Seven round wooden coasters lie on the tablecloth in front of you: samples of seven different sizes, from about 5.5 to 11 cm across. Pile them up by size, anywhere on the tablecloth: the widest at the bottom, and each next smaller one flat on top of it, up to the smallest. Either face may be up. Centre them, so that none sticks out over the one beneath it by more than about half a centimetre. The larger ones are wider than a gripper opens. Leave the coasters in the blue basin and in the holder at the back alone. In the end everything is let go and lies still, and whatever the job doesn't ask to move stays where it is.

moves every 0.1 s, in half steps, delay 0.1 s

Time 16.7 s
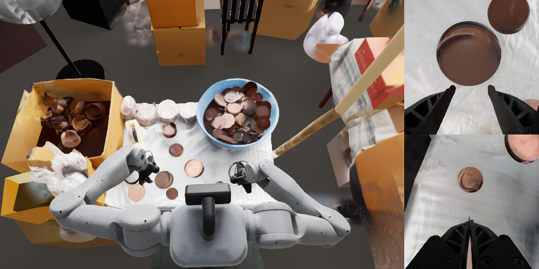C563 R536804340474596511470481593000e612741279 L435815348519598496477500403052e386719288

R473506503500484492500
R471506502499486494500
R471504500499488494500
R471504502500488492500e486498552
R471506500500486492500e486492558
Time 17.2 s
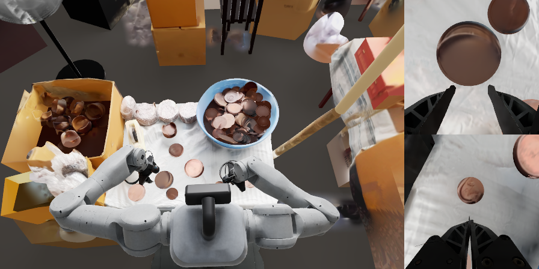C563 R529805340480598507457485589000e607745290 L435815348519598496477500403052e386719288

R475504503500484492500
R471504500498484491500
R475504503500488492500
R475504503500488492500e482488551
R475506501498486491500e482482558
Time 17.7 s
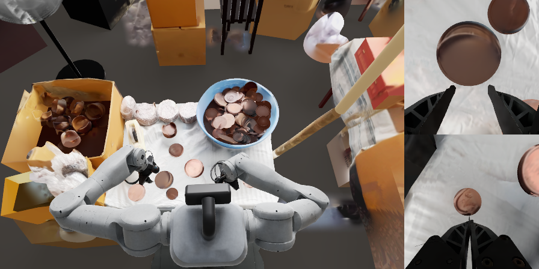C563 R523806340487599503446490583000e602746302 L435815348519598496477500403052e386719288

R475504505500484490500
R473504501500484492500
R481502502499488494500
R481504502500488492500e478476549
R477504502500486490500e470472559
